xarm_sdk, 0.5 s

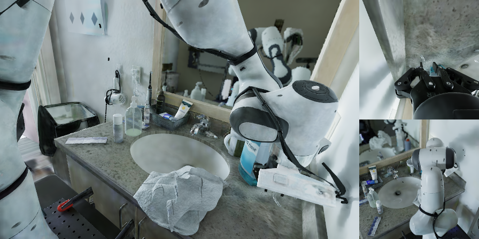R 472 -434 44, 38 -6 -92, -11 99 -11, 38. Camera -35 -369 403, 80 45 -39, 53 -84 11
arm.set_servo_cartesian([472.0, -434.0, 44.1, -173.2, 21.3, -171.2])
arm.set_gripper_position(369)

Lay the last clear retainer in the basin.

arm.set_servo_cartesian([479.6, -442.8, 38.2, -171.7, 20.8, -171.1])
arm.set_gripper_position(373)
